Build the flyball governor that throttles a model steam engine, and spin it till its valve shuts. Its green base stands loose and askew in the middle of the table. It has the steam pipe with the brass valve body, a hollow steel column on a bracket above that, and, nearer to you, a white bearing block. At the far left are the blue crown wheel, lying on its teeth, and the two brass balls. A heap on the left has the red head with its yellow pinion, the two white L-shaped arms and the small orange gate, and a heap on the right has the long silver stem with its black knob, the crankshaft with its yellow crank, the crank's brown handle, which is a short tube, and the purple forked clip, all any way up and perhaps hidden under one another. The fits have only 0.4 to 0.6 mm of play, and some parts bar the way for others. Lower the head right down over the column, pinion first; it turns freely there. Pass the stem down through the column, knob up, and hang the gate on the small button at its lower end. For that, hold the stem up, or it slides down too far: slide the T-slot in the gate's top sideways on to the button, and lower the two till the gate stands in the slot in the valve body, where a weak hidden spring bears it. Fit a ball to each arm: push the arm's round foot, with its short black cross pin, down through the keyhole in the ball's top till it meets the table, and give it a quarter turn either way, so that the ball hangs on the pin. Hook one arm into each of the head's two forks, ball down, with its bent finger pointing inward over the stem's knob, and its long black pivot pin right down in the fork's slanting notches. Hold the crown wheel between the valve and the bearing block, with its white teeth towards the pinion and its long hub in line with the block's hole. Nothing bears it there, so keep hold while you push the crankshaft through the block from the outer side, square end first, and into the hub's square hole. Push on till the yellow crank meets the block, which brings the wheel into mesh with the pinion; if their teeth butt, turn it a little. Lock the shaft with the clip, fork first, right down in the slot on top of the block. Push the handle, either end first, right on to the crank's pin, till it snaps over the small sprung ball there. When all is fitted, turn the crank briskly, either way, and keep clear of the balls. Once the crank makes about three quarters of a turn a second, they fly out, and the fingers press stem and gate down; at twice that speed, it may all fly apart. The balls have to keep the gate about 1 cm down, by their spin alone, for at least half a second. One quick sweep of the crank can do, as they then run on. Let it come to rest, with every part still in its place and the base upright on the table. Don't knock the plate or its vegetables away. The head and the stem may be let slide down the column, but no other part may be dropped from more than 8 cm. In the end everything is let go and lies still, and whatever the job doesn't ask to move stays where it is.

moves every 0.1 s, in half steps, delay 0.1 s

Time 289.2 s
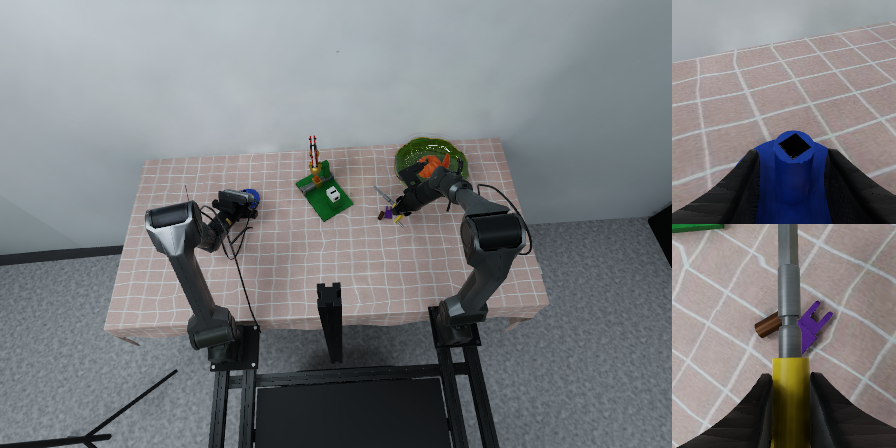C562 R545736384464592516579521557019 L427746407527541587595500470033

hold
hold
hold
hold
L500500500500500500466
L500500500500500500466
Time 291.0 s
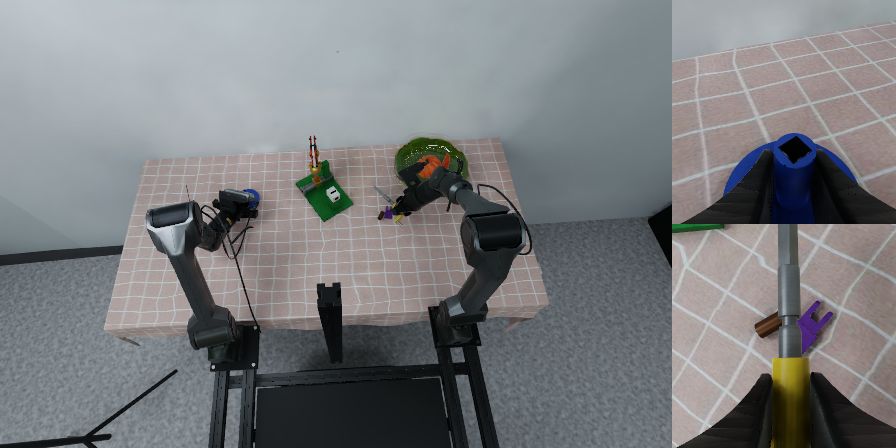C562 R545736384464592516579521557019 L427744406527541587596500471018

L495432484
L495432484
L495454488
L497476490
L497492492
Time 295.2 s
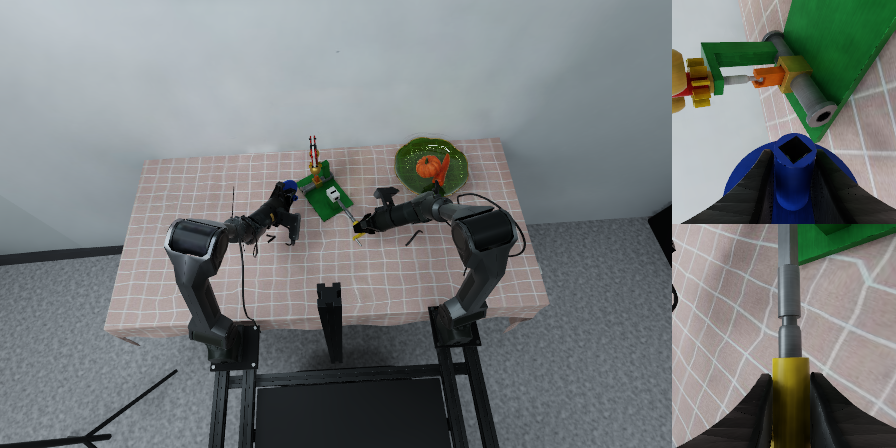C562 R514735369428569508565562544019 L468732397540548578474588459018

L554514502512522531490
L553512512508518525490
L547512516505512518490
L535510513503508512490
L529510512501504508490
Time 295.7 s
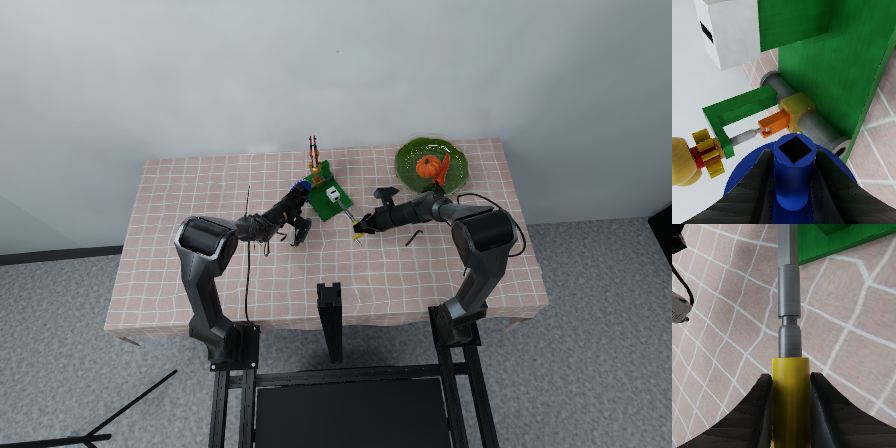C562 R514735369428569508565562544019 L477733398542549576455584470018

L525510512
L523508514
L523508512
L523508512
L523510512
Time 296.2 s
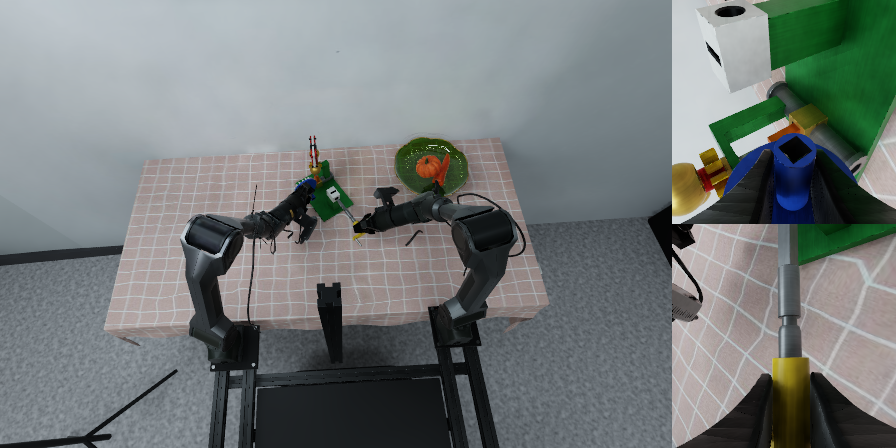C562 R514735369428569508565562544019 L480733400542549576454584471018

L521510512
L515508507
L510508505
L508508503
L508508503
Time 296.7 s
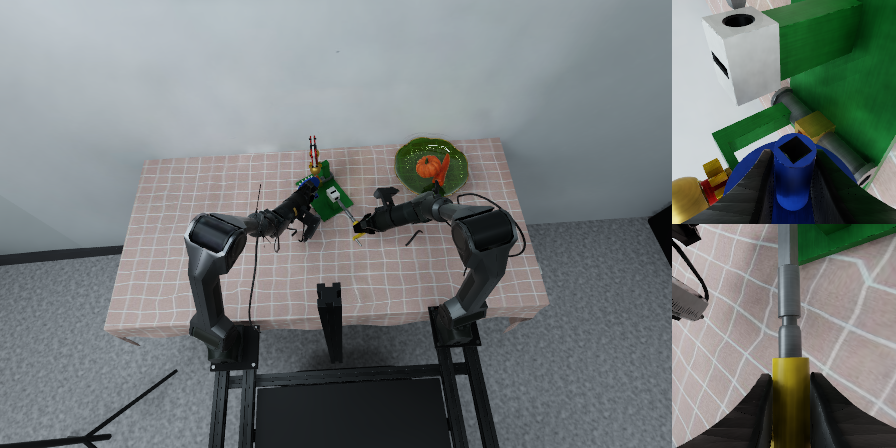C562 R514735369428569508565562544019 L482734401542550576454584471018

L508508503
L508508503
L506506500
L504504500
hold
hold
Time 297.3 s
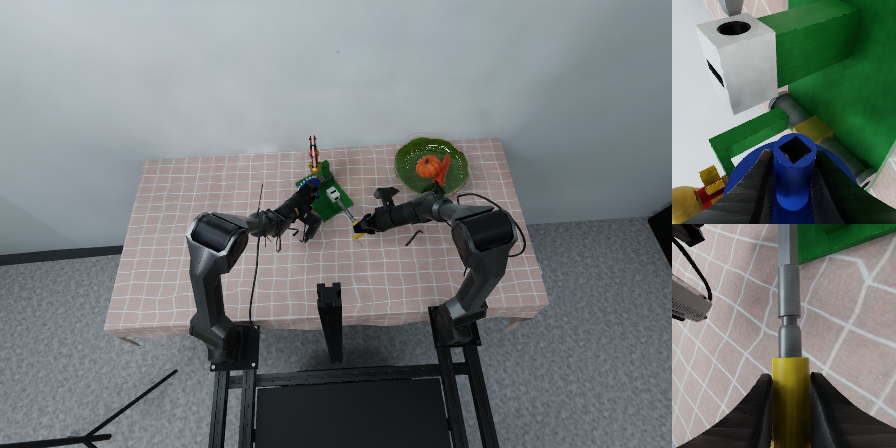C562 R514735369428569508565562544019 L483735402542550576453583470018

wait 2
L511500511500500498490
L522498522
L519498517
L519498515
L519500513
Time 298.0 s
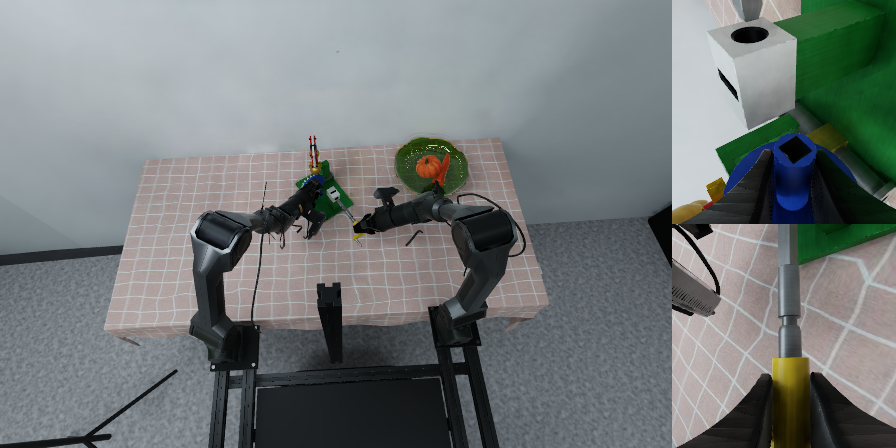C562 R514735369428569508565562544019 L486734404542550576453584471018

L517502511
L515500509
L513500509
L513500509
L513498509
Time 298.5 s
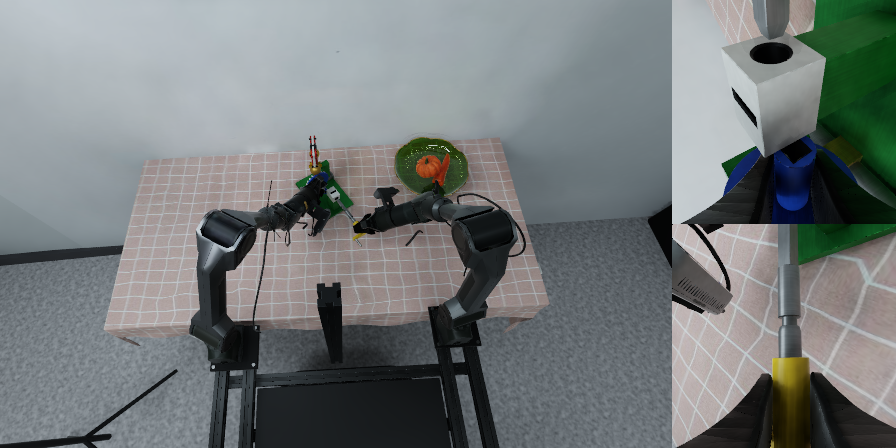C562 R514735369428569508565562544019 L489735407542550576454584471018

L513500509
L515498509
L510500507
L506500504
L500500502
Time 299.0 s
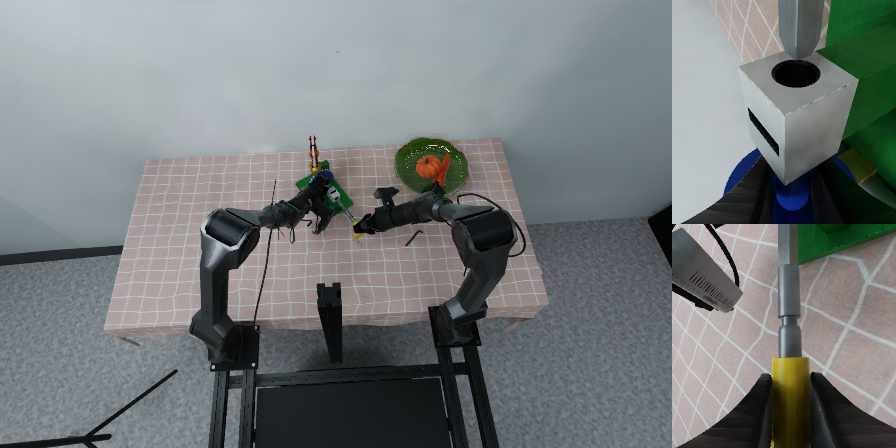C562 R514735369428569508565562544019 L492735409542550576454584470018

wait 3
R498500504502500498490 L500498500
R498502506
R493500512
R491500517
R484496529
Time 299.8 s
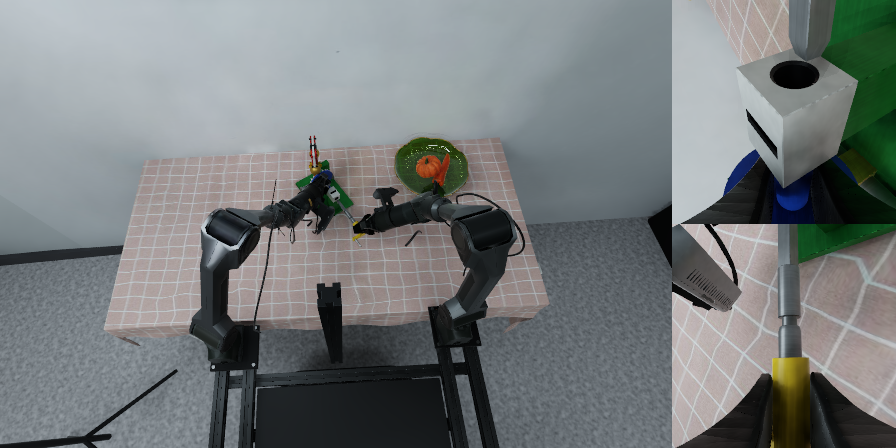C562 R513736369429570508565561544019 L492735409542550576454583470018

R479494537
R475492542
R470486554
R473482558508506503490
R477478558510508503490
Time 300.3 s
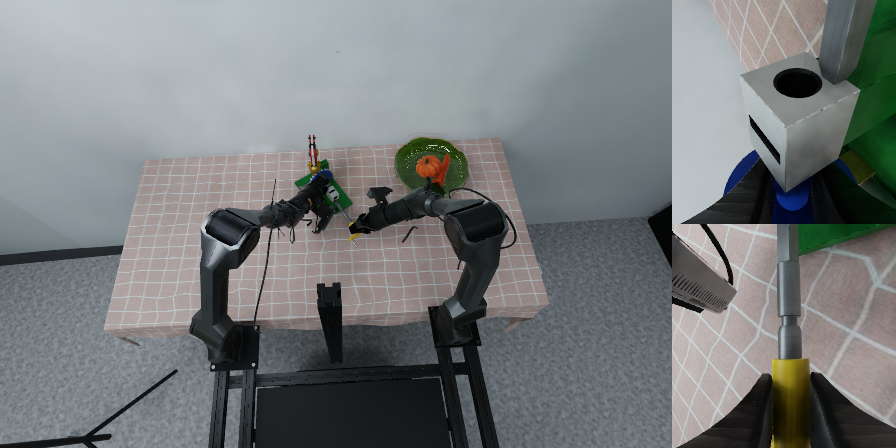C562 R510739370430572501564562544019 L491735409541550576454584470018

R480474557512510503490 L504498496
R481470561512510503490 L506500494
R481468565514512505490 L506500494
R481466567514512505490 L506500494
R481464569515512507490 L506500494
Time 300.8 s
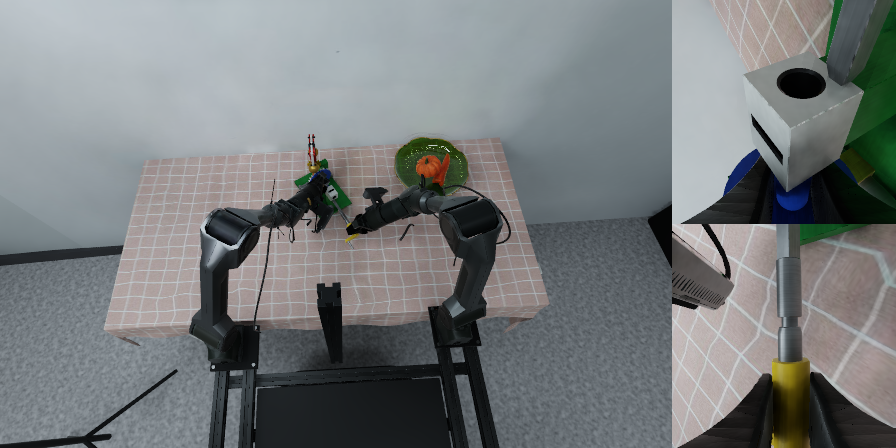C562 R509740369431573497564562544018 L491735409541550576454584470018

R480462573517514507490 L506500494
R478458579517514507490 L506500494
R478458583519514508490 L506500494
R475456586519516508490 L506500494
R475454590519516508490 L506500494
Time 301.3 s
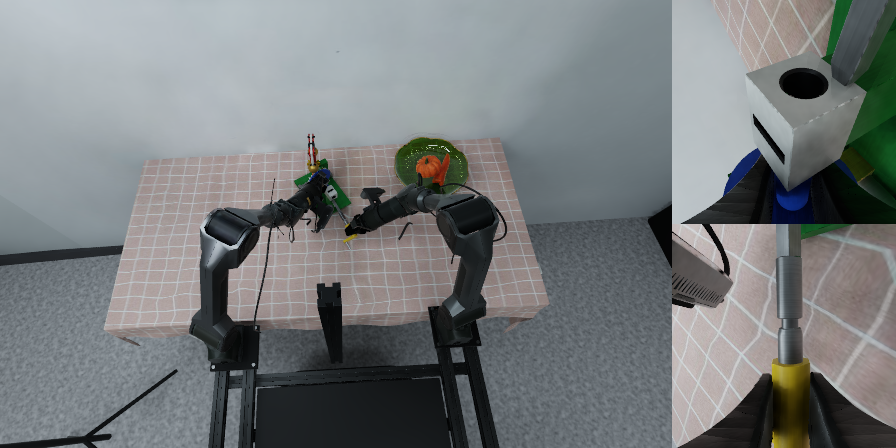C562 R508741369431573494563563544018 L490734410540550577455584469018

R475454594521518508490 L509502493
R475452596521518508490 L513502491
R479452595523520508490 L515502489
R483450593523522508490 L517502489
R485450591523522508490 L519502487
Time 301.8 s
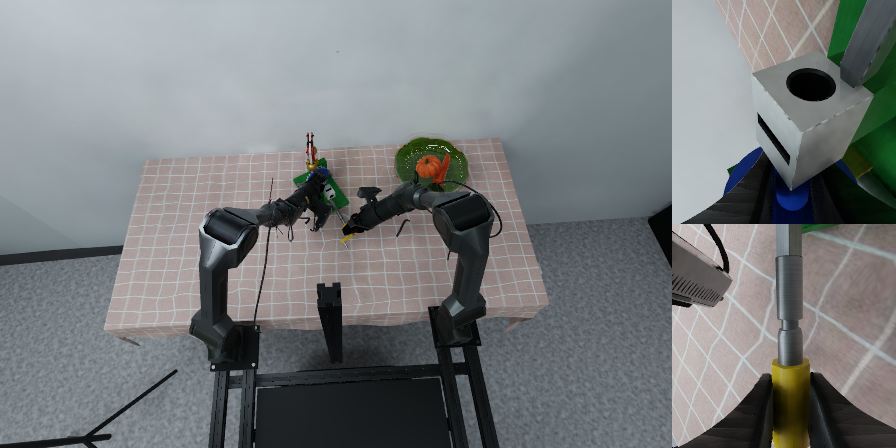C562 R506742370432573492563564545018 L489734411539550577456584469018

R485450593523522508490 L519502487
R485450593523522508490 L519502487
R485448593523524508490 L519504487
R485448593523524508490 L519502487
R487448593525524508490 L519502487
R487448593525522508490 L519502487
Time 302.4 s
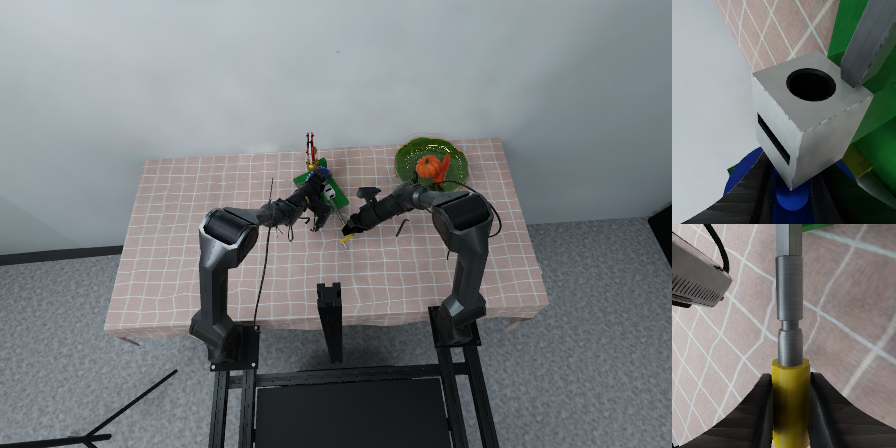C562 R506742370432573491563564544018 L489734411539550577456584469018

R487448593525522508490 L519502487
R487448593525522508490 L519504487
R487448593525522508490 L519502487
R487448593525522508490 L519502487
R500500500500500500490 L500500500500500500490
hold
R497494512
R499494514
R501494510
R506494504504504500490
R508494503504504500490
R508494503504504500490
R506490504
R503490508
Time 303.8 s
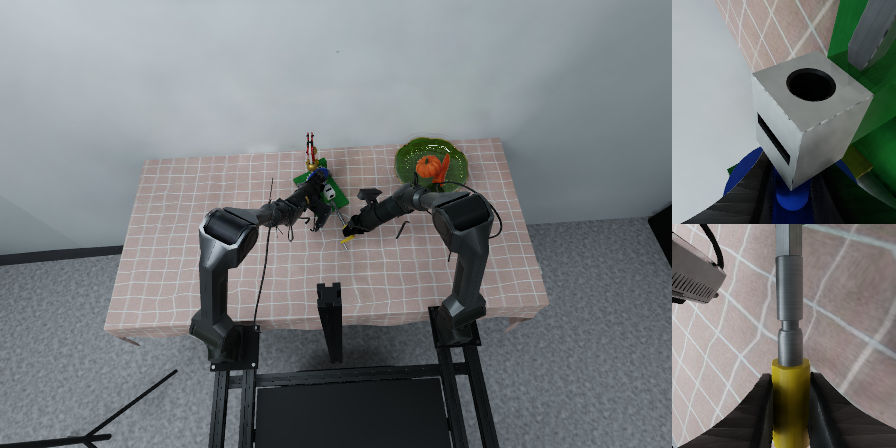C562 R506743369432573492564564543018 L489734411539550577456584469018

R503488508
R503490508
R503490508
R504492506
R502494504
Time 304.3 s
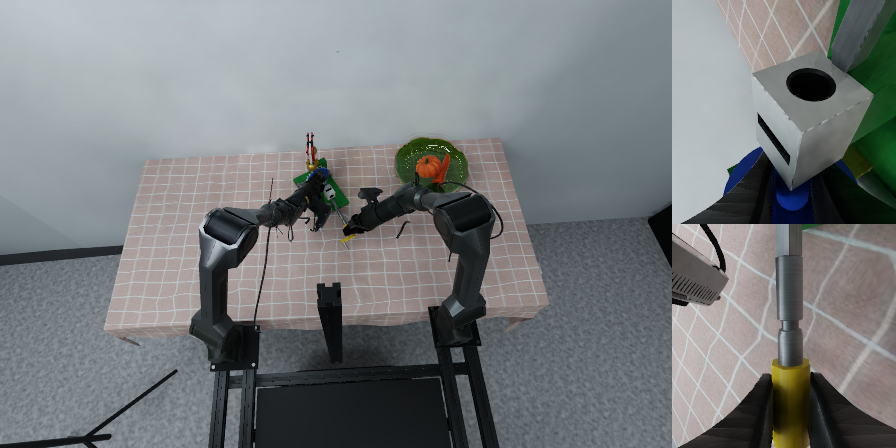C562 R507742370432573493564564544018 L489734411539550577456584469018

hold
hold
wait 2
L500502502500510500490
L500504506500520502490
L500504504498518500490
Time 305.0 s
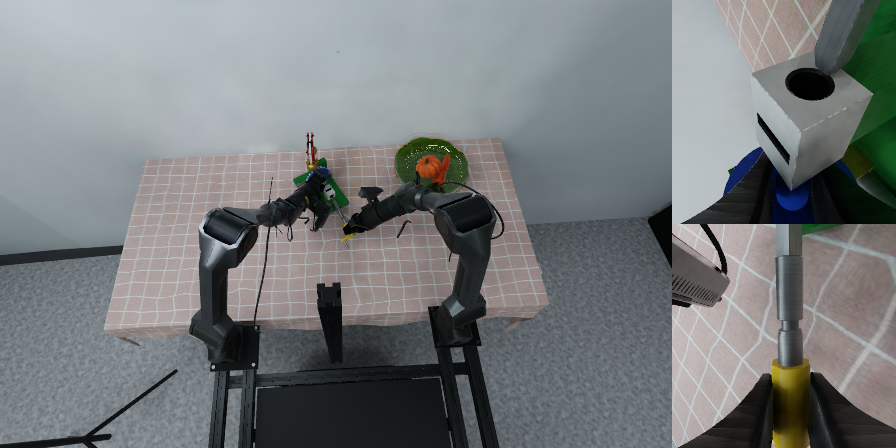C562 R507741370432573494564563544018 L489734411543550575453584471018

L498504504498510500490
L498504504
L496502506
L496502506
L496502504
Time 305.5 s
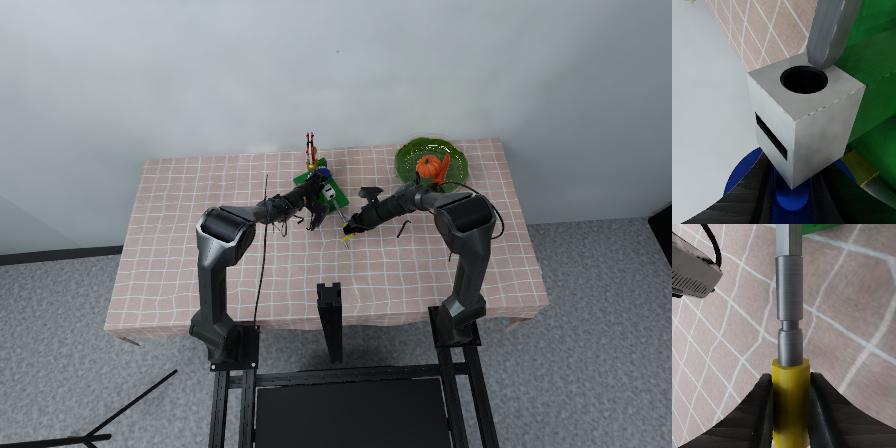C562 R507741370432573494564563544018 L490734411546551573452583473018

L496502504
L496502504
L496502504
L496502504
L496502504
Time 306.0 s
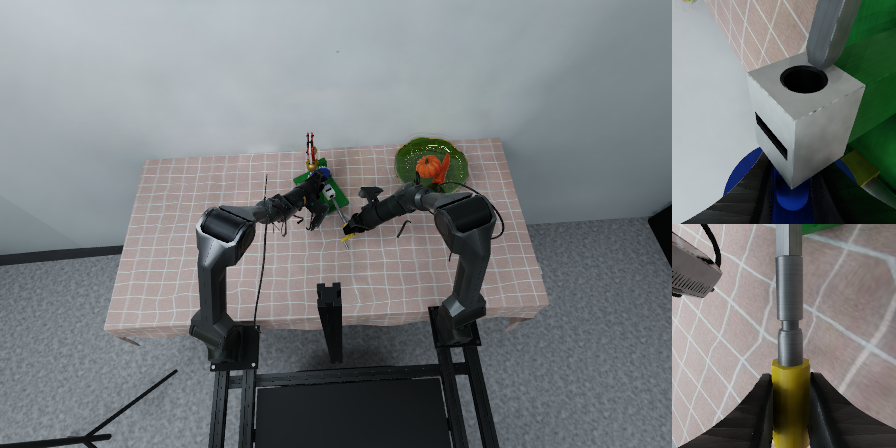C562 R507741370432573494564563544018 L490734411546551573452583473018

L496502504
L496502504
L496500504
L496500502
L496500502
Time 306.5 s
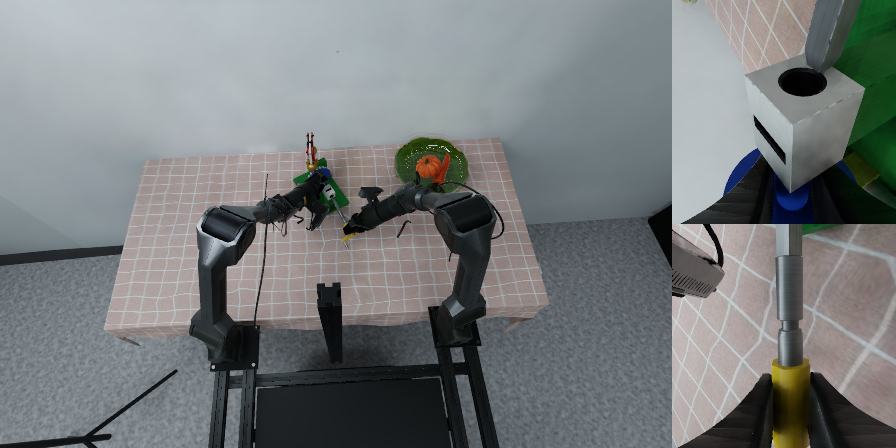C562 R507741370432573494564564544018 L490734411547550573452583473018

L492500503500496500490
L490500503
L490500503
L490500503
L490500503
L490500503
L490500503
L490500503
L492500503
L494500502
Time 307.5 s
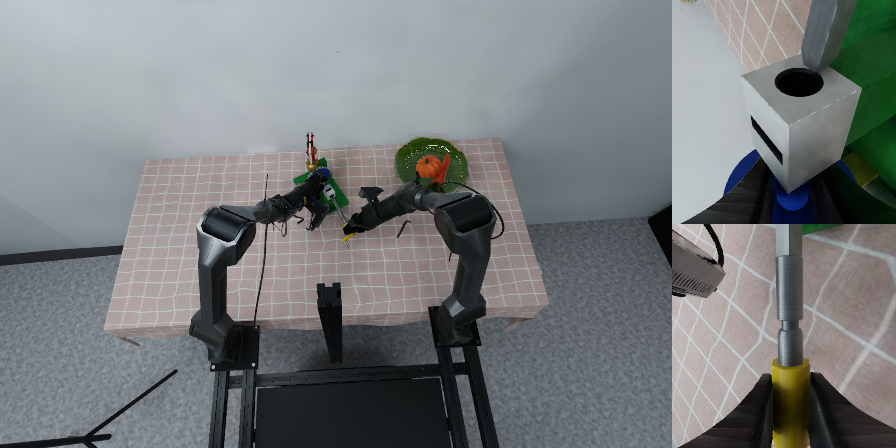C562 R507741370432573494564564544018 L490735411546550573452583473018

L496498502
hold
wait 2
R504492500494498498490 L498496502500498500490
R506484498486494495490 L496494504
R506476498481492492490 L496496504
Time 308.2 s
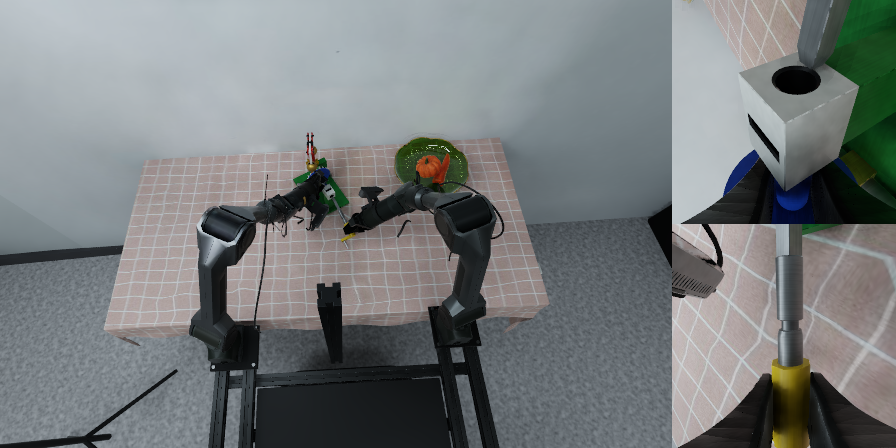C562 R507741370432573493564563543018 L489735411546551573452583473018

R506472494479490492490 L498496504
R508474495477490492490 L498496502
R508478495477492492490 L498496502
R502490498482494495490 L498496502
R494498504488496497490 L498496502
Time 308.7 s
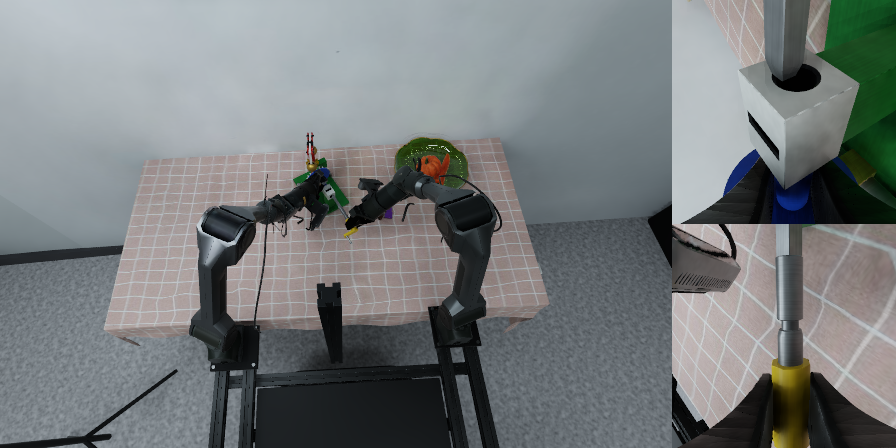C562 R508735371437575481565565538018 L489735411546550573452583472018

R487504515494496498490 L498496502
R480504529 L498496502
R475502534 L500496502
R475502536 L500496502
R480502527 L502496502
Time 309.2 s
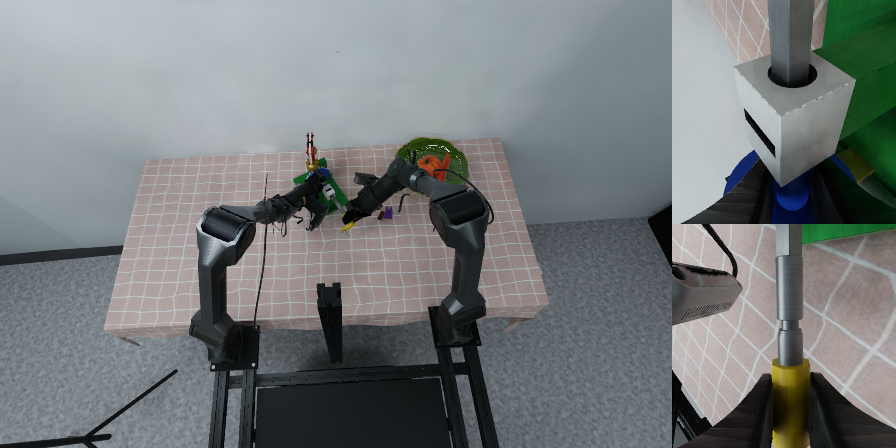C562 R505734376438575478566565537018 L489735411545551573452583472018

R485504517 L502496502
R489504511 L502496502
R491504509
R491504509
R491504509
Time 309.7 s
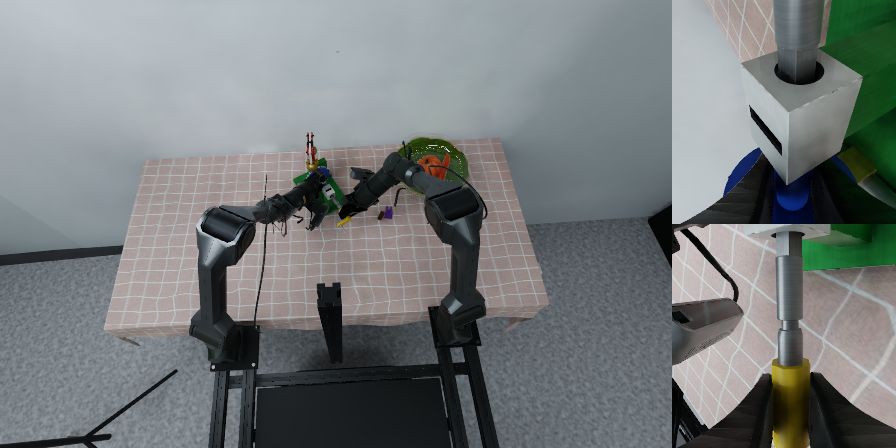C562 R503734379438575477566565537018 L489734411545551573452583472018

R489504509
R489504509
R489504511
R489504513
R489504515
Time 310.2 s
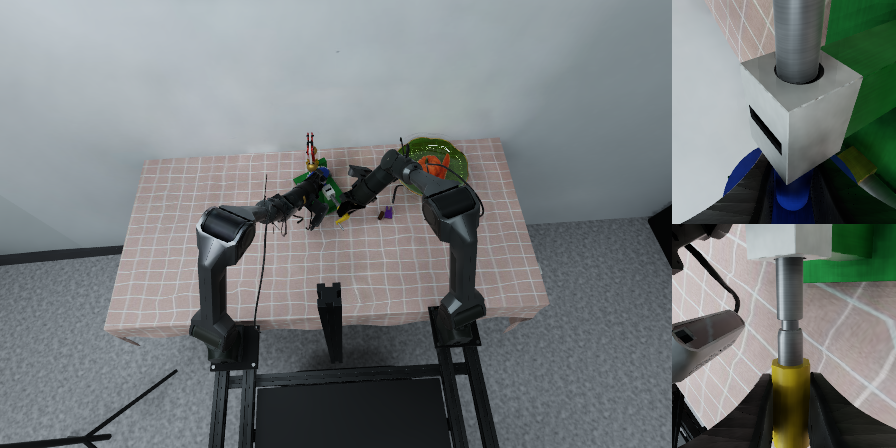C562 R502734381439575476566565537018 L489735411545551573452583472018

R487504517
R482504523
R480504525
R482504525
R482502525504506504490
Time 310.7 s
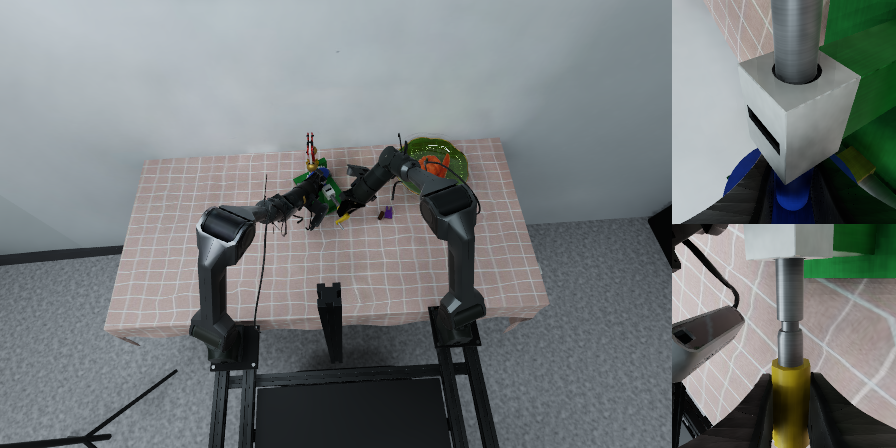C562 R502734381440575472565566537018 L489735411545551573452583472018

R482504525506508504490
R482504523506508504490
R484502521506506502490
R489502517504504502490
R491502513
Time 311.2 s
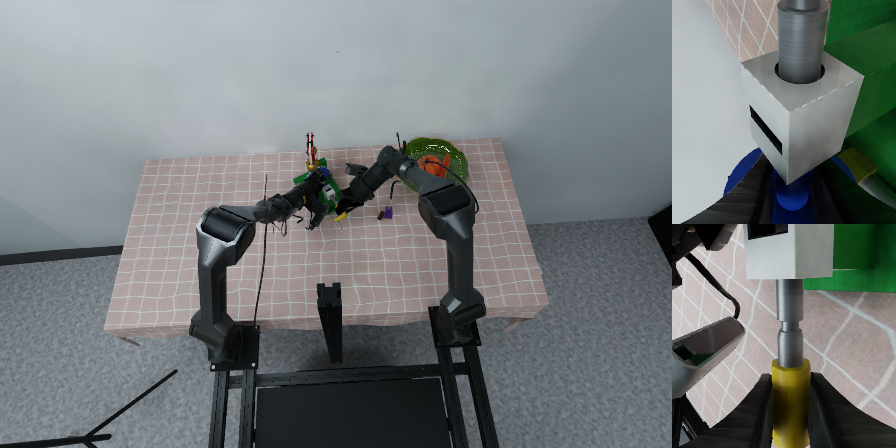C562 R501735384439575475565566537018 L489734411545551573452583472018

R496500504
hold
hold
L500502498500498500514
L500502498500498500513
L498502498500498500510
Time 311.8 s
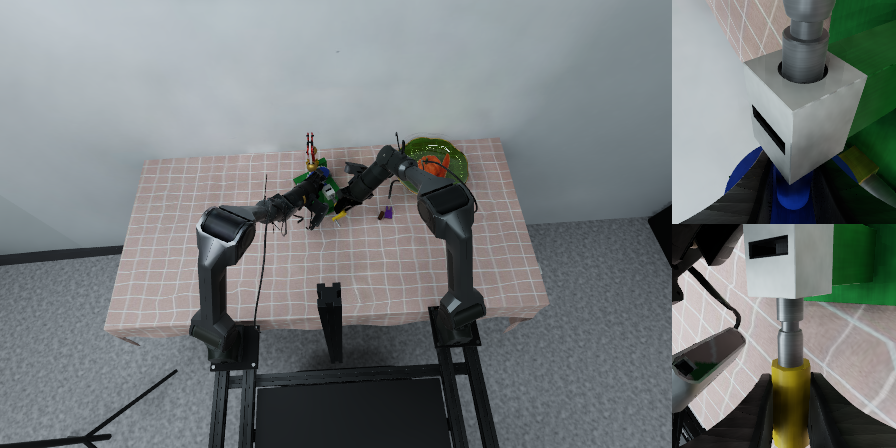C562 R500735384438575476566566537018 L489734412545550574453583472029

L498502498
L498504498
L498504498
L498504498
L498504498
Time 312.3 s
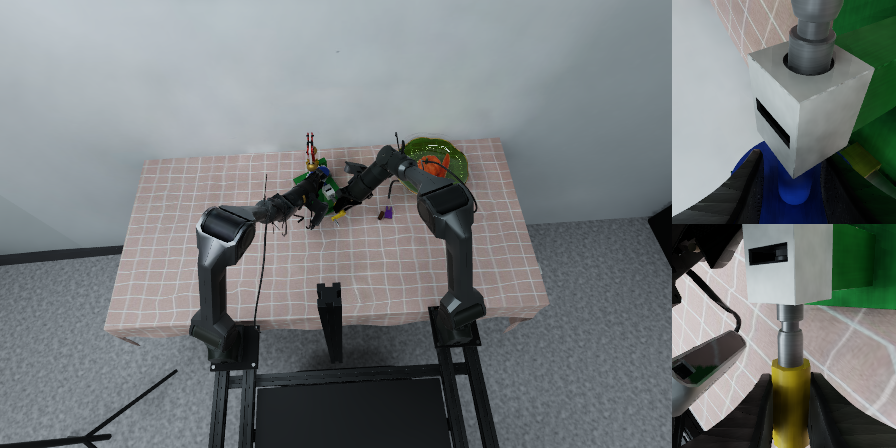C562 R500735384438575476566566537018 L488734412544550574453584472029

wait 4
L489488481
L479474462
L459470457498496502500
L447470460494490502500
L429488479488478501500
L416504494480468502500
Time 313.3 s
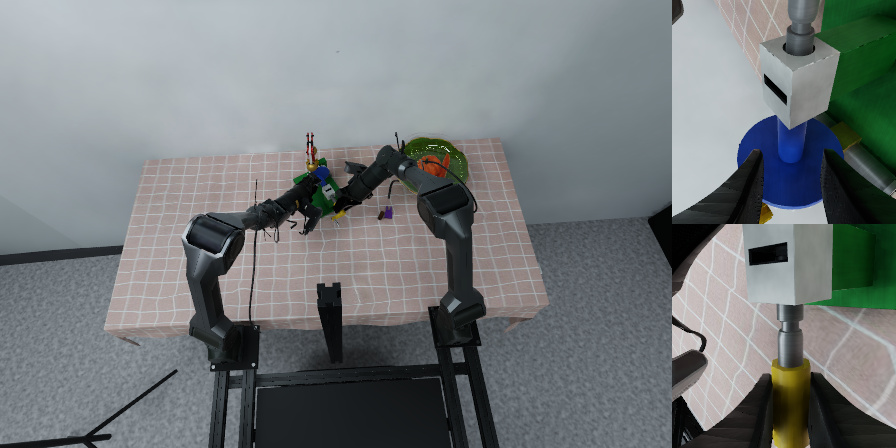C562 R500735384438575476566566537018 L482728404542551575453583469029

R498500506502500496490 L411520503474460500500
R495500512504500494490 L411526505470458500500
R491500517505500492490 L418530502468460498500
R488500519505500492490 L426528502468462498500
R488500519503500492490 L436524499466464493500
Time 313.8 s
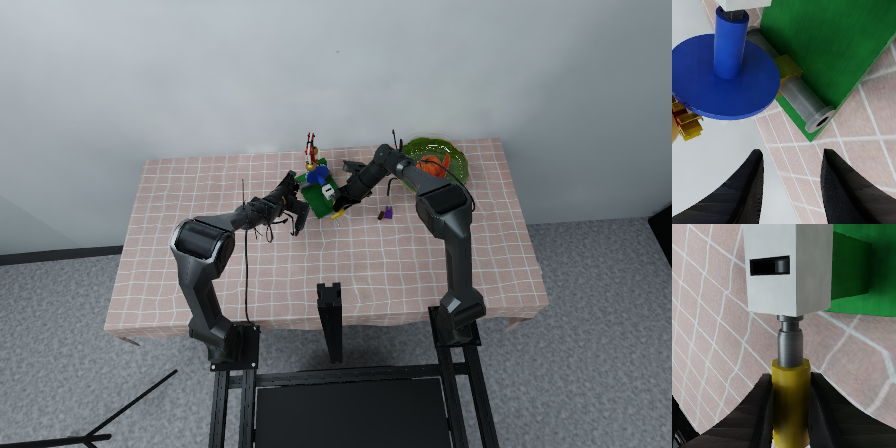C562 R499735386441578477567562540018 L465733404521566572466574442029

R489498517503500490490 L444522496467466489500
R491498513500502494490 L455522489465466485500
R493500510 L461520483463468483500
R493500508 L472518478463470479500
R493498508 L480518474462472477500
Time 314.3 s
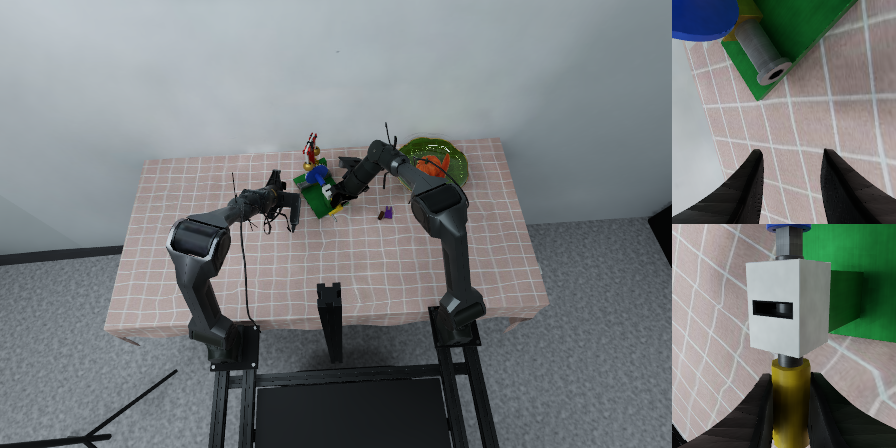C562 R498735389444580479570559541018 L456736402513578561485562423029

R493498508 L492512473464476473500
R493500508 L502508472464480471500
R493500508 L512502473464482467500
R493500508 L520496473467486465500
R496500506 L528488474467488461500
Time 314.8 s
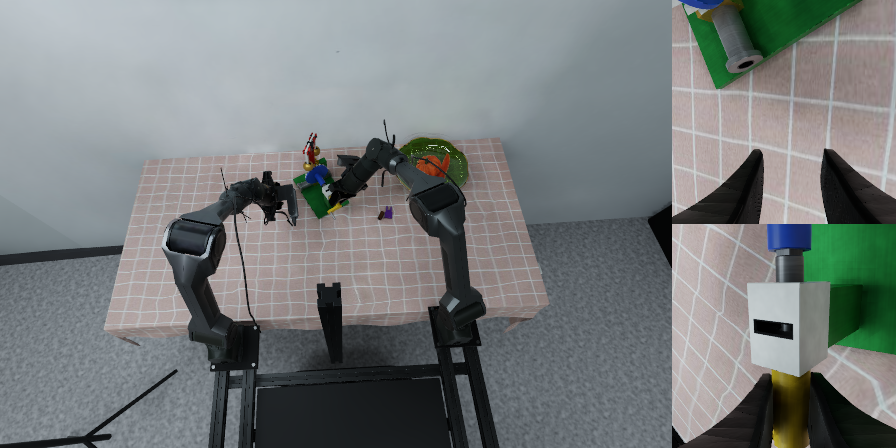C562 R496735391445581479570559541018 L456737397521588543511541410029

R496500502 L534482477469490460500
R496500502 L540474479471494458500
R496500502 L546468479473496456500
R496500502 L547458484477500454500
L549450488480500452500
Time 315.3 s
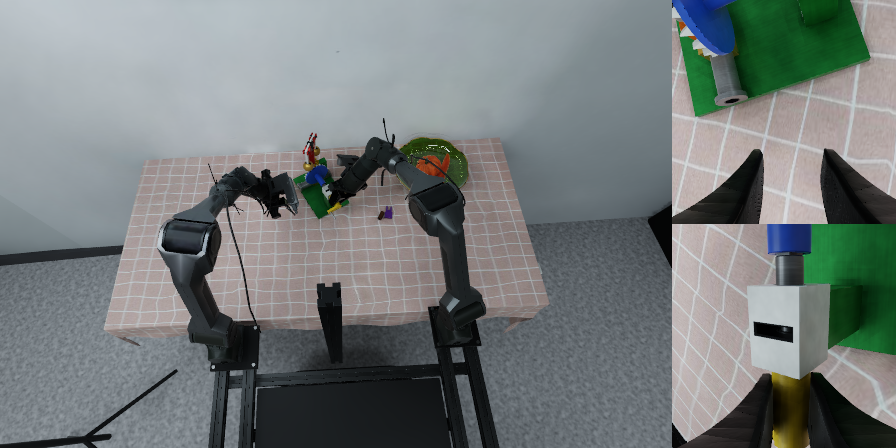C562 R496735391445581478570559541018 L463730393543585531527521406029

L545446491483504455500
L541450493487504461500
L533458494488504467500
L522472496492504475500
L518476495494504479500
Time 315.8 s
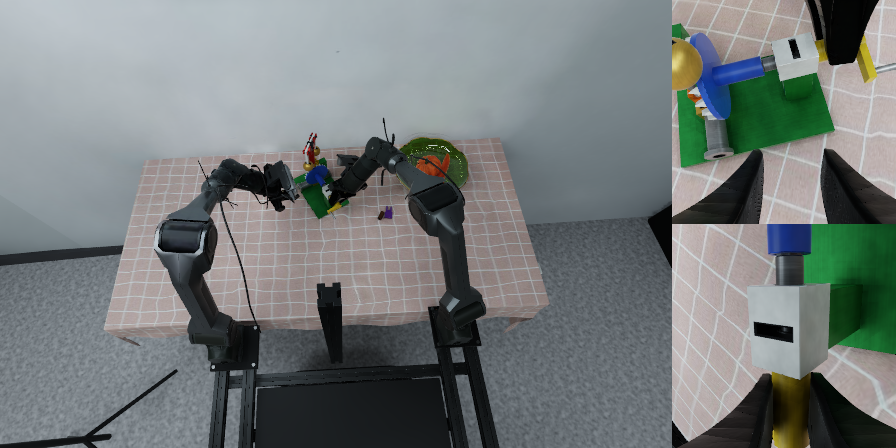C562 R496735391445581478570559541018 L470720393563573526531507405029

L514478497495506484500
L514480497495506486500
L512480499495506486500
L510484497495504486500
L510484499495504486500
